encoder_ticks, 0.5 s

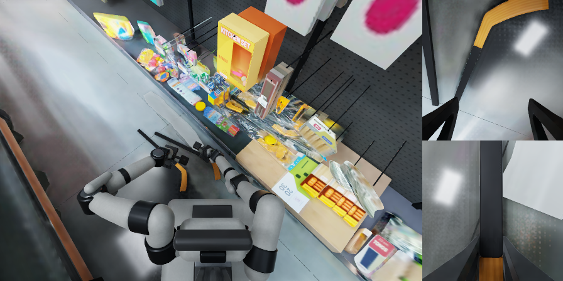R joints -20 -14 -22 -36 -31 20 -34, 506 62 -141, 23 45 -86, 88 -47 -1, 22. L joints -52 64 -72 -114 -22 27 -62, 396 231 65, 6 8 -100, -95 32 -3, 71. Camera 2 -1 1114, 44 0 -90, -1 -100 -1
1826,1887,1796,1633,1700,2280,1666,22,1456,2774,1223,751,1797,2352,1337,71

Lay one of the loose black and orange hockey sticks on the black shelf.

1824,1888,1797,1635,1700,2284,1668,0,1456,2774,1223,751,1797,2352,1337,71
